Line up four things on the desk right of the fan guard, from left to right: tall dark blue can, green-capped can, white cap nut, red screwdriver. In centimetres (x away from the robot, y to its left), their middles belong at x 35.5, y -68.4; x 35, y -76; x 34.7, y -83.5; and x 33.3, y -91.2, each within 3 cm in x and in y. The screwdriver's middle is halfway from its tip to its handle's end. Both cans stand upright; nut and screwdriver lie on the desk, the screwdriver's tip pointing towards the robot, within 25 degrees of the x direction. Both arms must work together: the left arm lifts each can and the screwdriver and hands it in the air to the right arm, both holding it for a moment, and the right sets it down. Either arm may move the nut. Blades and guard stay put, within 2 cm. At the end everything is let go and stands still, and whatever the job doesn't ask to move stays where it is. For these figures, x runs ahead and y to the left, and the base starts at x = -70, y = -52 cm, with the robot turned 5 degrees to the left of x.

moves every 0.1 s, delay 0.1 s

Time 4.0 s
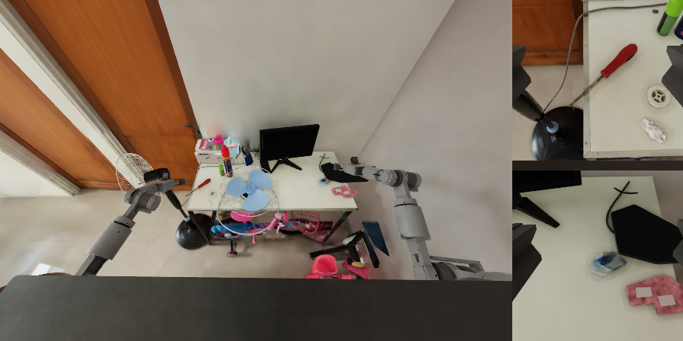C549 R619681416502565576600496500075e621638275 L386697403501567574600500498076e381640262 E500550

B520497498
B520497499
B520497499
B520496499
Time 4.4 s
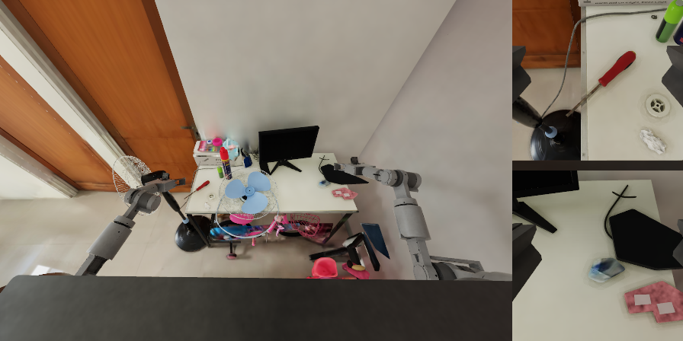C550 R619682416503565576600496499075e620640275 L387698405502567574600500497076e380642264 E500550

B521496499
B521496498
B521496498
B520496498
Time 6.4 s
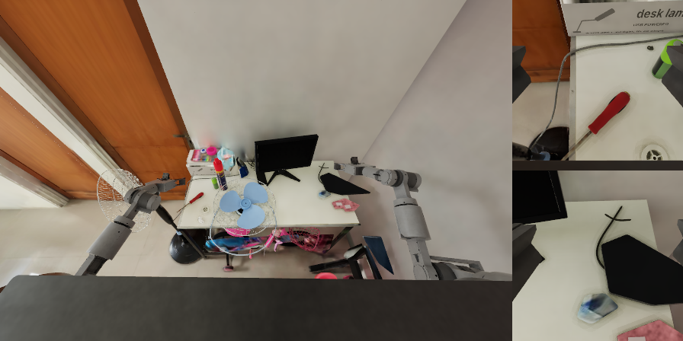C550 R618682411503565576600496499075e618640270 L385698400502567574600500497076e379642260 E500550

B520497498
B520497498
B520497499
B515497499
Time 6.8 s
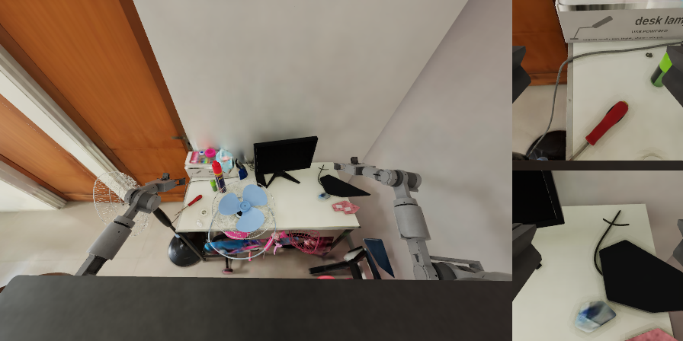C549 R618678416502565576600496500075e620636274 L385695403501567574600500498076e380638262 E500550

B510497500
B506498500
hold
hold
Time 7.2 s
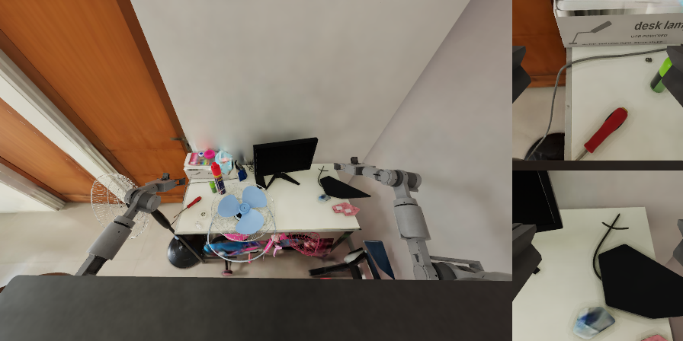C549 R624682416503565576600496499075e624639275 L391698405502567574600500497076e385641264 E500550

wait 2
L502505501499501500500e500500502
L507515502497504501500e499499509
L513528504495508502500e498498516
L516539506493512503500e497497524
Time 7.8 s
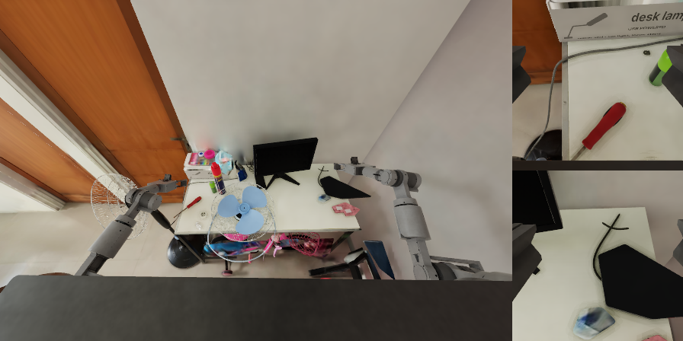C549 R624682416503565576600496499075e624639275 L393703405504570571600501493076e384641267 E500550

L517545506491514503500e496495531
L515548505491514503500e495493536
L512548503491515503500e495491538
L507545501491514502500e495489540
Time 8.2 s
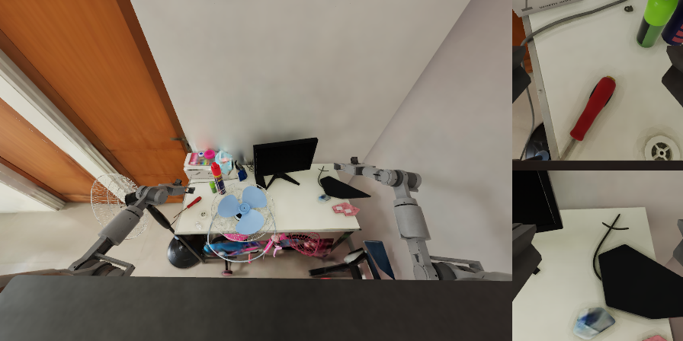C549 R624682416503565576600496499075e624639275 L399723406514579559596505471076e383639279 E500550

L501539501491512501500e495487540
L496533500493511501500e495485538
L493526500494508501500e495485534
L490521499495506500500e496486530
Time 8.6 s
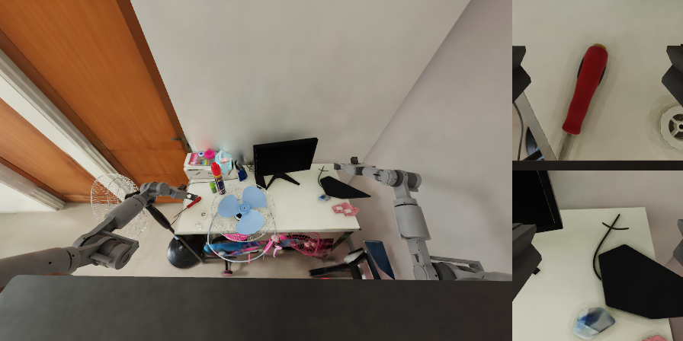C549 R624681416503565576600496499075e624639275 L399740405522586546588502453076e381634295 E500550

L490514500497505500500e497487525
L492508501498502500500e497490518
L494504501e499494511
L497502501e500497505
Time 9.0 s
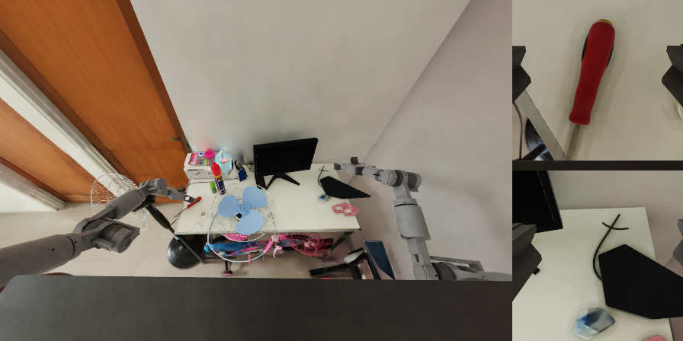C549 R624681416503565576600496499075e624639275 L396746404524588540585501448076e379629303 E500550

hold
hold
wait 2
L502500501495504504482
L503500503490507507482
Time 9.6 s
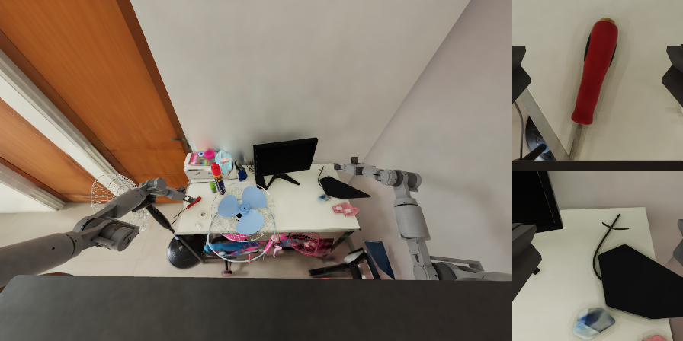C549 R623681416503565576600496500075e624639275 L395746404523589539585501447074e381627307 E500550

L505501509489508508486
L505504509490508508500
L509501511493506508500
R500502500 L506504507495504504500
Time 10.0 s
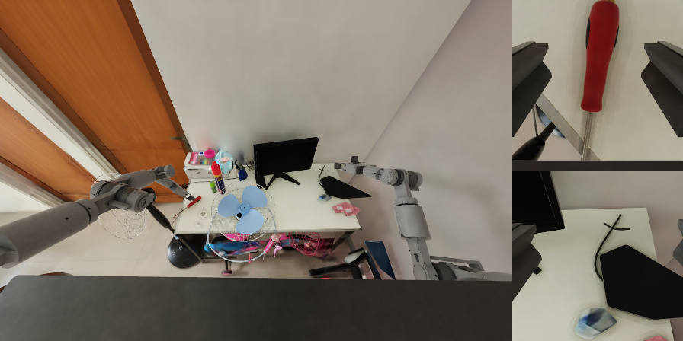C549 R623680416502565576600497500075e624640275 L396746406515596523578503438055e390613328 E500550

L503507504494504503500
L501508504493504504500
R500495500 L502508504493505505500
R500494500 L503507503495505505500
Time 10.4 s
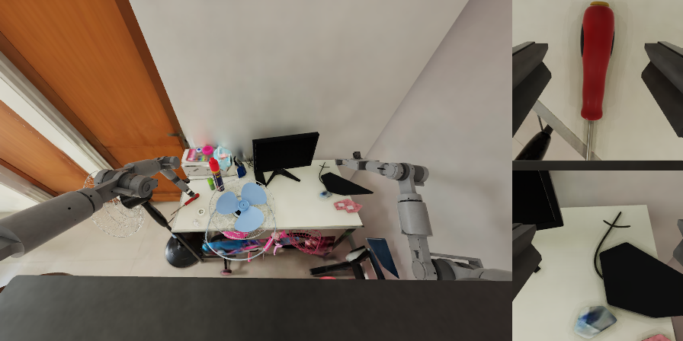C550 R617674413502565576600497500075e619641274 L392740403510598515574502433056e388608330 E500550

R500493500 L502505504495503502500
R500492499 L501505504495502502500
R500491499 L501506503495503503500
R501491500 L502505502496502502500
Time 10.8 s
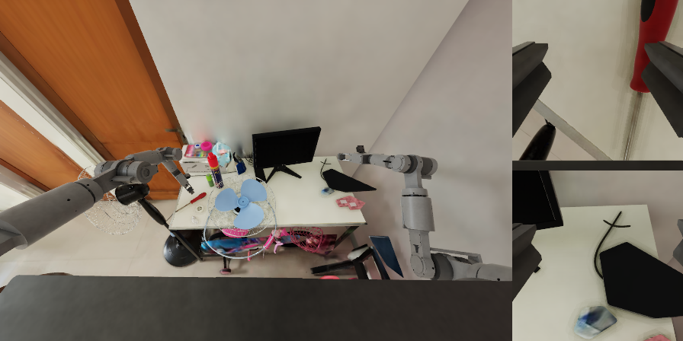C550 R613660412503565576600497499075e614636277 L388728406506600508570502428056e385598336 E500550

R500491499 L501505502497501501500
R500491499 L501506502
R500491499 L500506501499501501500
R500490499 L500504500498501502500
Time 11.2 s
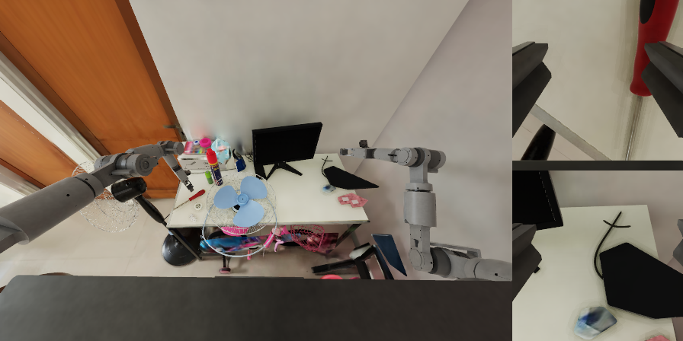C550 R612654411502565576600497500075e615636279 L388724402504600504569500428056e387596334 E500550

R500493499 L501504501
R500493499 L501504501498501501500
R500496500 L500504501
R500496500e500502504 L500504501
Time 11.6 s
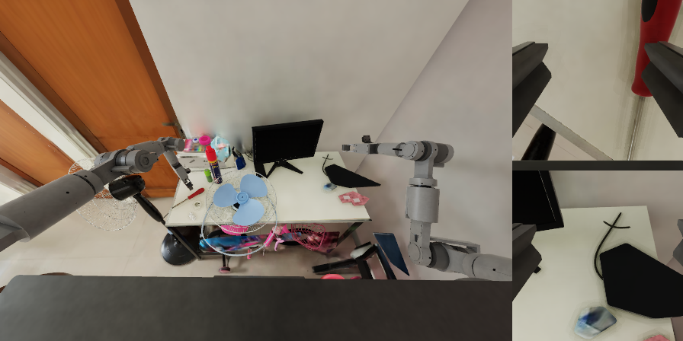C550 R613649413502565576600497500075e616635285 L389721404502600502569500427056e388595337 E500550

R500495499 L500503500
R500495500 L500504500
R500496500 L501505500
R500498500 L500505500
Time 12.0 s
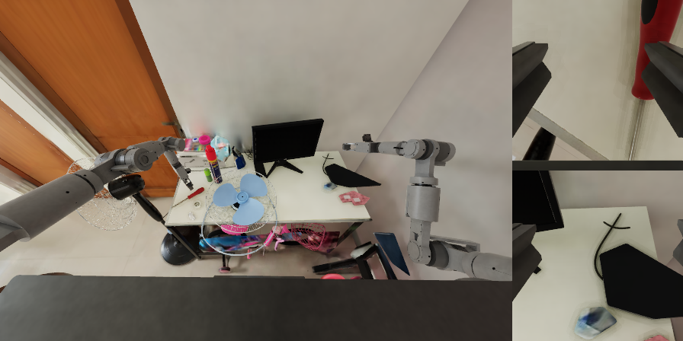C550 R617649414503565576600497499075e619637287 L393723408502600502568500426056e391597340 E500550

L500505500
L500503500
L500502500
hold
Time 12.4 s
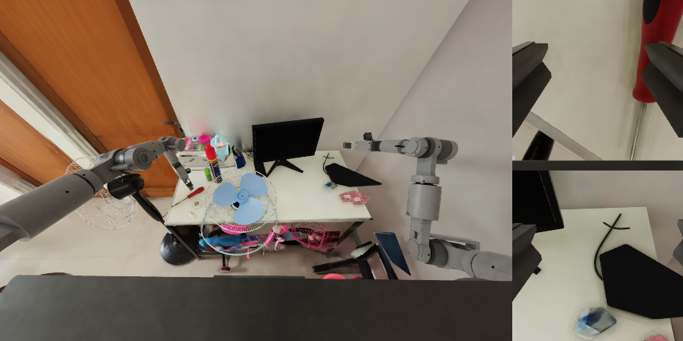C550 R617647414503565576600497499075e619636288 L393723408502600502568500426056e391597340 E500550

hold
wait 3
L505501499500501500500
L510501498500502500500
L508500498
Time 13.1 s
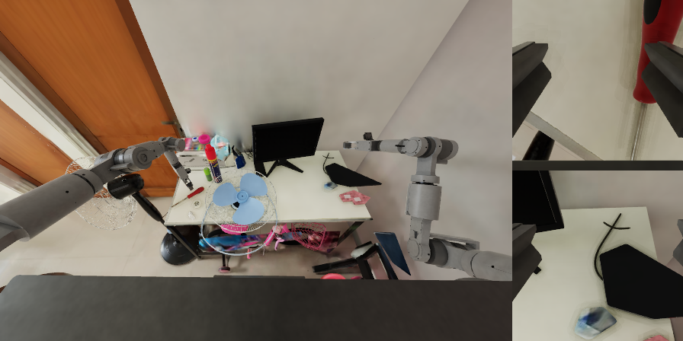C550 R617647414503565576600497499075e619636288 L394723408502600502567500426056e392597340 E500550

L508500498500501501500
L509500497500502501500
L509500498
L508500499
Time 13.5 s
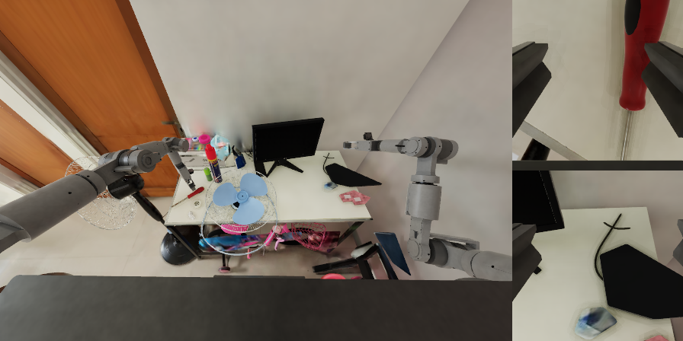C550 R617647414503565576600497499075e619636288 L397723407501600501566500425056e395597340 E500550

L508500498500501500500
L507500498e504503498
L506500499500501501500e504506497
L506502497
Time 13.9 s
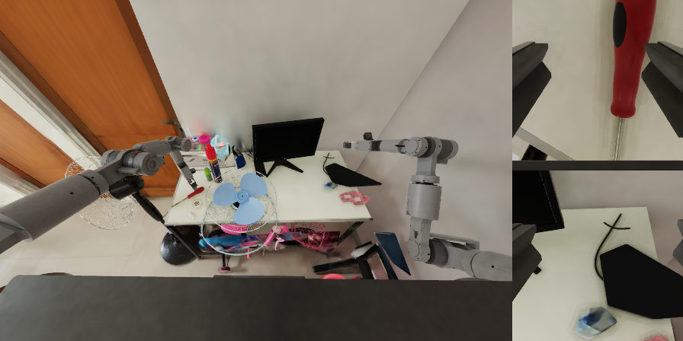C550 R617647414503565576600497499075e619636288 L401722407501600502565500424056e397595341 E500550

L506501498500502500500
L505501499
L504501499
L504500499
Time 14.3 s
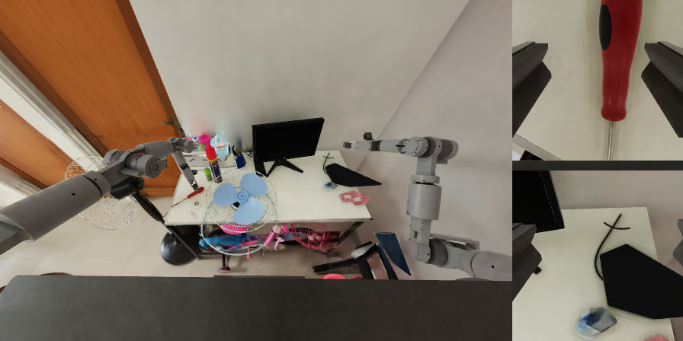C550 R617647414503565576600497499075e619636288 L402723405501600501564500423056e399595341 E500550

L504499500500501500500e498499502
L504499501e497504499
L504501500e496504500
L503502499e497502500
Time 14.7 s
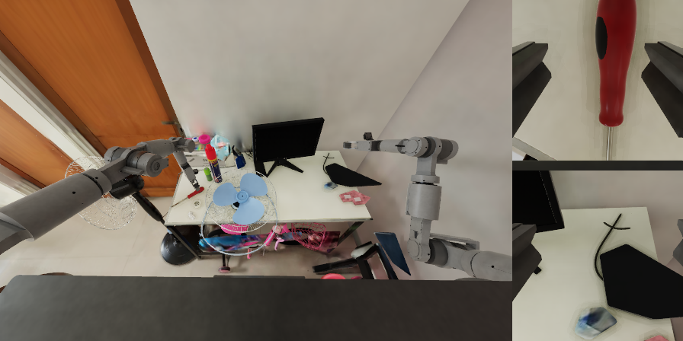C550 R617647414503565576600497499075e619636288 L404723406501600501563501422056e401593342 E500550

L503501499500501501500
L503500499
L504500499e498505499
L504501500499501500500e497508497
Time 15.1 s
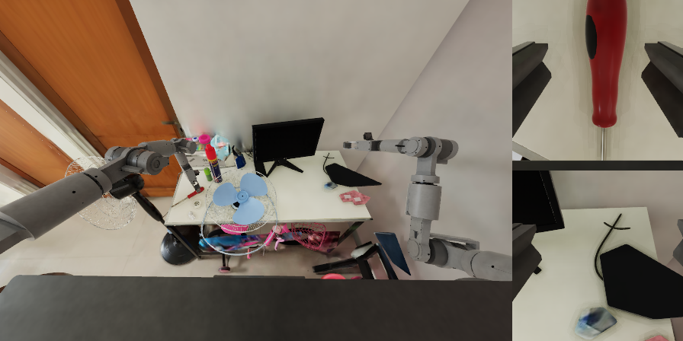C550 R617647414503565576600497499075e619636288 L406723405500600501562501422056e401593342 E500550

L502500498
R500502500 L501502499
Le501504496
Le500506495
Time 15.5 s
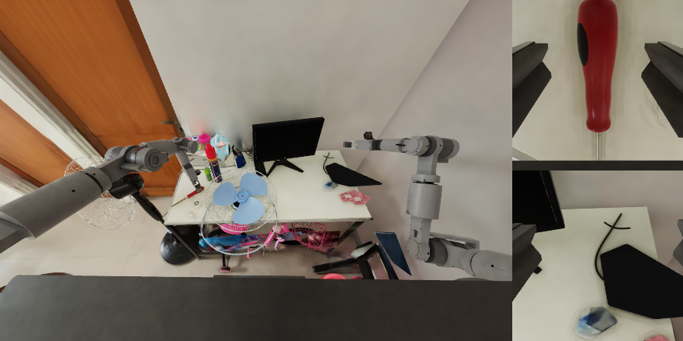C550 R615642412503565576600497499075e616632286 L404718403500600500561500421056e399589340 E500550

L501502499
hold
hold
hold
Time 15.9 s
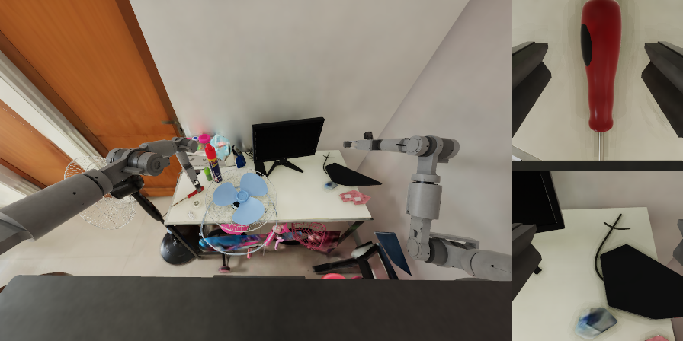C550 R615642412503565576600497499075e616632286 L405718403500600500561500421056e399590340 E500550

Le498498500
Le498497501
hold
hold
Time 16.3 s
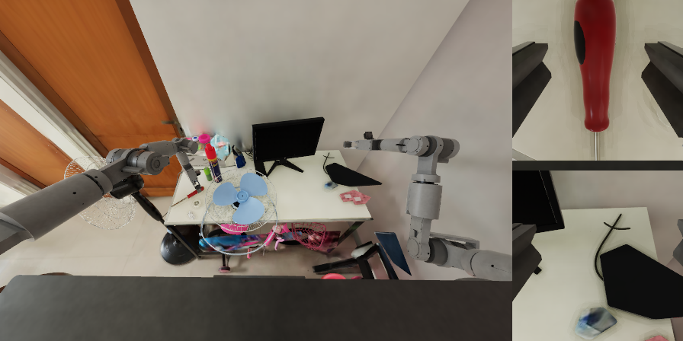C550 R615642412503565576600497499075e616632286 L405719403500600499561500421056e399590340 E500550

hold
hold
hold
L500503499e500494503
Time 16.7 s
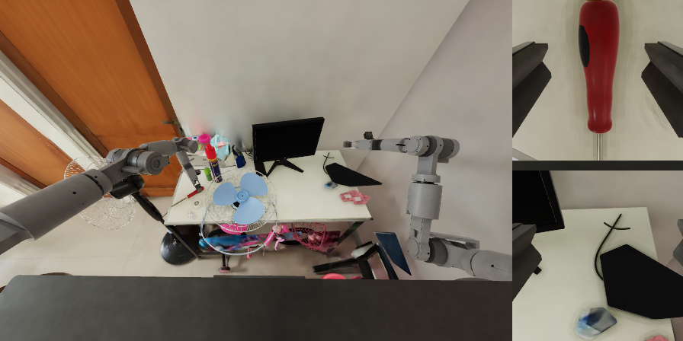C550 R615642412503565576600497499075e616632286 L405719403500600500561500421056e399590340 E500550

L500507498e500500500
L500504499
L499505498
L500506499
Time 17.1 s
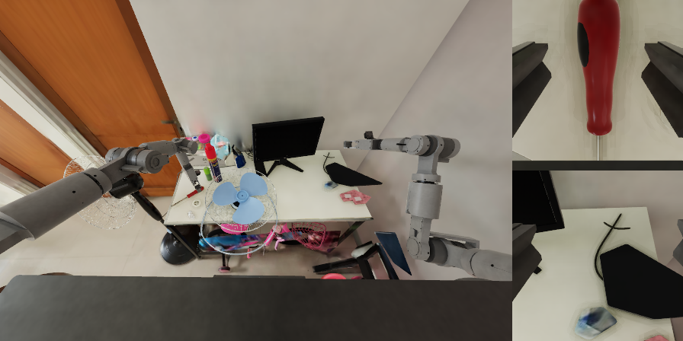C550 R615641412503565576600497499075e616632287 L404719403500600500561500421056e399590340 E500550

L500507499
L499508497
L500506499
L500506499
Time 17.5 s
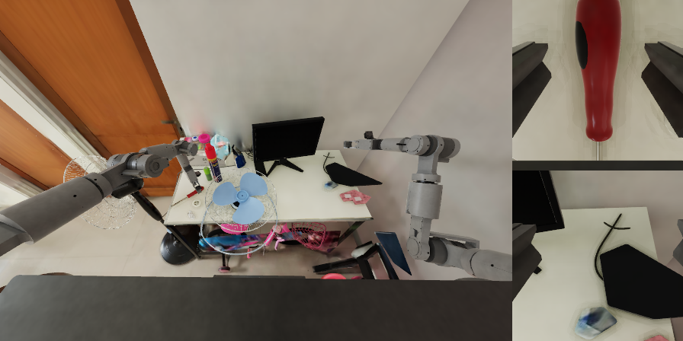C550 R615641412503565576600497499075e616632287 L404722402500600500561500421056e398594338 E500550

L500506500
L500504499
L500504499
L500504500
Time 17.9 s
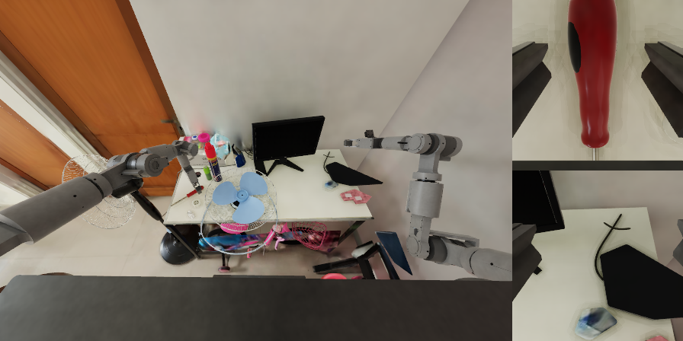C550 R615640412503565576600497499075e616632288 L405722402500600500561500421056e398594338 E500550

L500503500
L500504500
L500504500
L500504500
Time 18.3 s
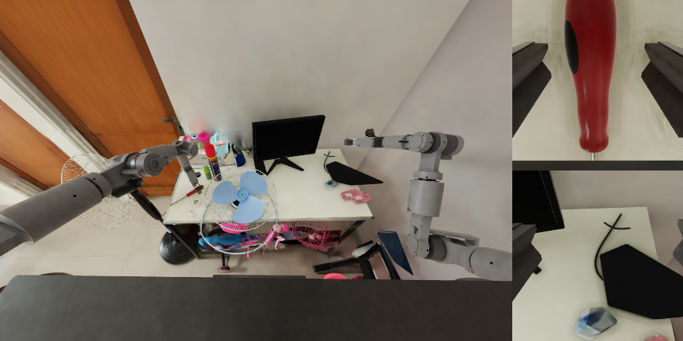C551 R617645410501565576600497501075e621637287 L407728396500600500562500422056e401601332 E500550

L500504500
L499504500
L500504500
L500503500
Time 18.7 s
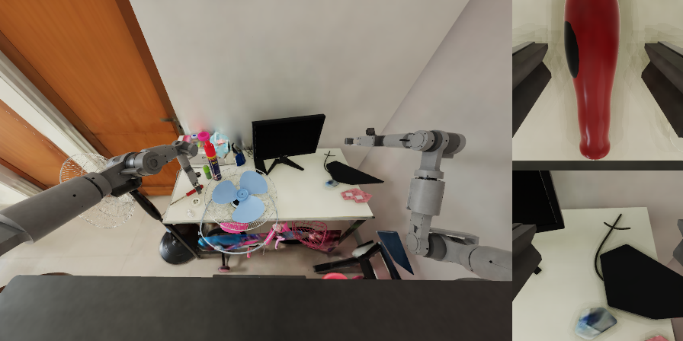C550 R617641413502565576600497501075e620634291 L407725400500600500562500422056e400598335 E500550

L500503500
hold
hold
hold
